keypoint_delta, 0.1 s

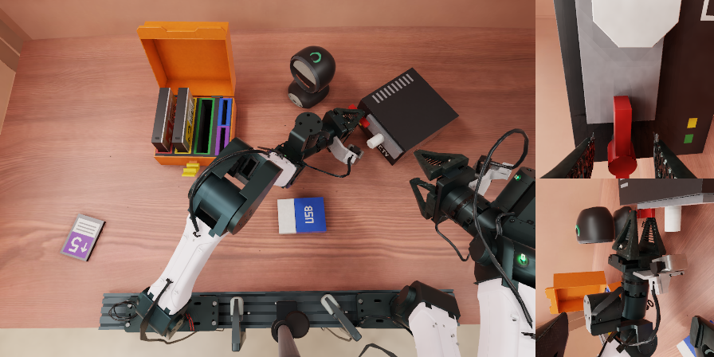R 272 575 203, -38 51 77, 23 86 -46, 72. L 207 721 392, 84 15 53, -13 99 -7, 37. Camera 787, -2 95 31, 100 2 0

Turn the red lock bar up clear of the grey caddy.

R500500500499496502501504498 L499500501498505500499496502
